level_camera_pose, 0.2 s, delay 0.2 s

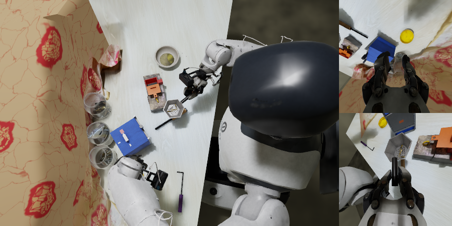R 92 1045 378, -50 61 -62, -50 38 77, 17. L -130 981 34, 4 99 11, -41 11 -91, 32. Camera 1206, 0 96 27, 100 0 0
R523761345450561438450538577017 L468745259504599511459511409032

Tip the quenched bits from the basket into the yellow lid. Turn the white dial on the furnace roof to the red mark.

R520762332454561435440533573000 L472745249506599509473510404033
